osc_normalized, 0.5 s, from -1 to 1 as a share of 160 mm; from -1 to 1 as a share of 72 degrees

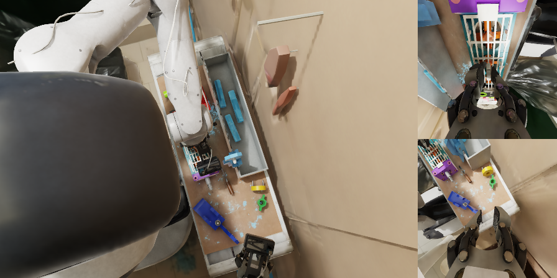R 306 -219 160, 31 57 -76, 88 -48 0, 25. L 215 117 60, 0 -4 -100, -100 -9 0, 9. Camera 216 -62 1056, 5 18 -98, 97 -25 0

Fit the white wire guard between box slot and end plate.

[0.000, 0.000, 0.000, 0.000, 0.000, 0.000, 0.57, -0.003, -0.009, -0.034, 0.038, 0.001, 0.000, 1.00]
